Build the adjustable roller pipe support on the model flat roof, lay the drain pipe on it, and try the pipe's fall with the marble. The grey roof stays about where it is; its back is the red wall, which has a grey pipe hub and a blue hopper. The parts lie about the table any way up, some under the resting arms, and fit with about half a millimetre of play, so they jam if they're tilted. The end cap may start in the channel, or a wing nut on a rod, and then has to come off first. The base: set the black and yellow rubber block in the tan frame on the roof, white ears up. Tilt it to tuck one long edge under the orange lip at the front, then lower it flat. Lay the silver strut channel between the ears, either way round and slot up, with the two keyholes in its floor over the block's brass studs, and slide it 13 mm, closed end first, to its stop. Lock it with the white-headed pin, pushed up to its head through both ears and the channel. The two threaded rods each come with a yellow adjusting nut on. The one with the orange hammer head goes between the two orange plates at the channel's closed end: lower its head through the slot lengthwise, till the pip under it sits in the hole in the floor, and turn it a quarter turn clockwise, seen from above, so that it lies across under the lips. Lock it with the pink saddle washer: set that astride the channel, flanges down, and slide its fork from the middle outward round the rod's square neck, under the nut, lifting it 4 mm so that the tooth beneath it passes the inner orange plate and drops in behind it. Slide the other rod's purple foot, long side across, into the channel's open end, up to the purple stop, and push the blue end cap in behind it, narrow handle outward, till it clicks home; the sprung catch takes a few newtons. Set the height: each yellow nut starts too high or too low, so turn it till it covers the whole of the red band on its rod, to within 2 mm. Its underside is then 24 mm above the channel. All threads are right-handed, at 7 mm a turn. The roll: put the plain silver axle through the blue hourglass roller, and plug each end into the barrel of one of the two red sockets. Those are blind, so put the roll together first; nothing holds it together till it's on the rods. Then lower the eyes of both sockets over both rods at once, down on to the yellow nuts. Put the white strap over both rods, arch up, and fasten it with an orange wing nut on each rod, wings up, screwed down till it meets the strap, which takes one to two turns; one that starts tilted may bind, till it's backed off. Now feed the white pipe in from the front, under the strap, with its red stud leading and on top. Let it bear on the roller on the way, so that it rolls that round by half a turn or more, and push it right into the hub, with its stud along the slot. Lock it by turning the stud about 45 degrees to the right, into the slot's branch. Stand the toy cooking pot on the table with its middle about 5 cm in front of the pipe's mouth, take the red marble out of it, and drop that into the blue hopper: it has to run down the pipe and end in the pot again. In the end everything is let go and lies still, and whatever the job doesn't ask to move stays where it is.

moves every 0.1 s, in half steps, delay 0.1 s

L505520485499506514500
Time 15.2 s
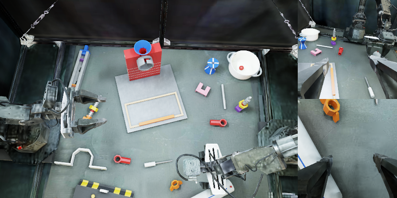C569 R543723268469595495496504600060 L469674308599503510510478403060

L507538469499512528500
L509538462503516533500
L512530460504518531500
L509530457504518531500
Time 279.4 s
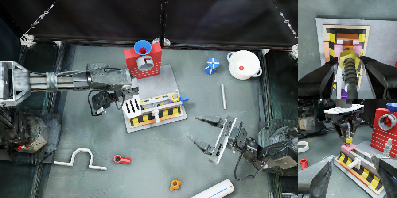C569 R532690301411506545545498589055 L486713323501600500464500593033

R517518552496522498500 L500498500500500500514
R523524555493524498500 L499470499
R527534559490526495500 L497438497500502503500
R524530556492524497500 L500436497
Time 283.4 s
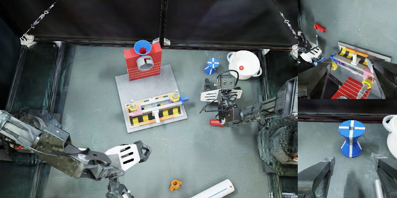C569 R565726362494534594600500507052 L496685278559578521425562477051

L504510480496488490500
L504510478496486490500
L504512478496486490500
L504510480499490493500
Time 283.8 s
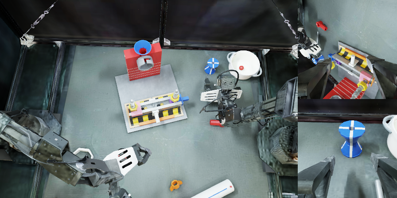C569 R565726362494534594600500507052 L496685276561575524431566468051

L502510485
L502510490
L503508492
L503510492
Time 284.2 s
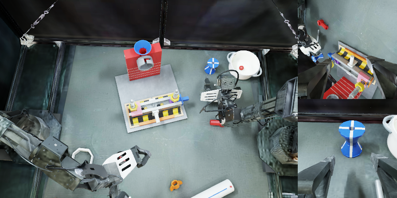C569 R565726362494534594600500507052 L496685275562574525434567466051

L503508492
L503506492
L503502494
L502498496
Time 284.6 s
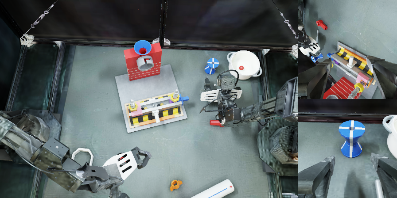C569 R565726362494534594600500507052 L497686274562574526434567467051

L502500496
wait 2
L502500490495488491505
R501500499 L501502480491476481505
L500502476488470475500
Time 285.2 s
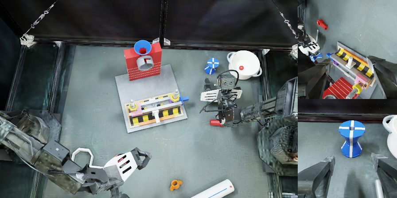C569 R565726362494534594600500507052 L497687273564572528440569459055

L500504479490470474500
L499506482491468473500
L498510480493468474500
L498506480491468473500
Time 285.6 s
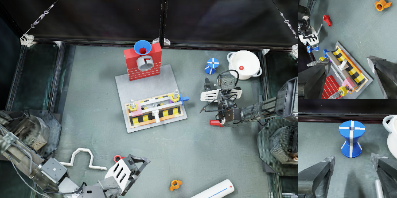C569 R565726362493534594600500507052 L497688268569563535463573442055

L502502482492470470500
L502502485490470468500
L498506486490470468500
L495508486490472468500
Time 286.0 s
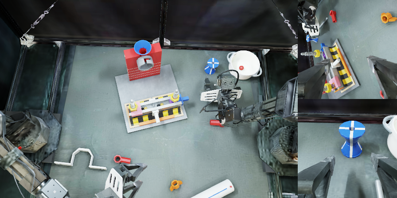C569 R565726362494534594600500507052 L496690264572553545489572431055

L495508483492472467500
L494510484493472469500
L494510484492472467500
L494508487492474467500
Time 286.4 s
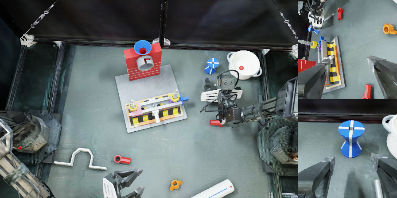C569 R565726362494534594600500507052 L495694261573543554516566426055

L492510488490474466500
L491510487490474466500
L489512488490474466500
L488512489490474466500
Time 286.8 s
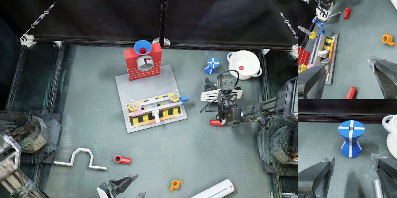C569 R566726362494534594600500507052 L493698257571533562541553426055

L488510489490474466500
L486512491490474466500
L486512491490474466500
L486512494490474466500
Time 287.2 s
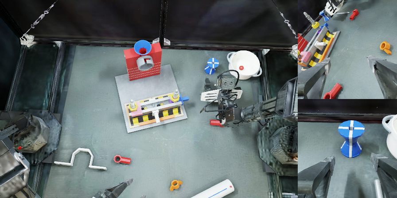C569 R566726362494534594600500507052 L491702255567524571562536430055

L483514494490474466500
L480514496490474466500
L482514498492476467500
L487506498495484477500
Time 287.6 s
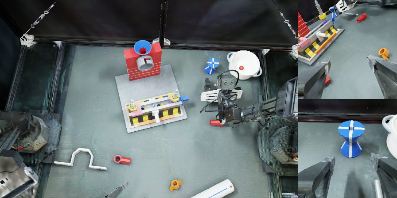C569 R566726362494534594600500507052 L489705253561517578576518437055

L487504501497486481500
L489504499497486481500
L489504499498486483500
L490504501499488484500
